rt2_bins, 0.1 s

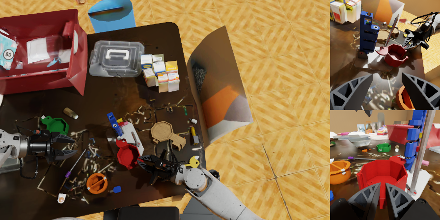R 294 78 78, 36 89 -27, 93 -38 -1, 8. L 322 332 203, 16 -78 -61, -86 -41 29, 57. Camera 69 -40 1194, 38 2 -92, 1 -100 -1

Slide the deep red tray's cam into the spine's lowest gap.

0 129 128 128 128 128 128 255 128 128 128 128 128 128 94
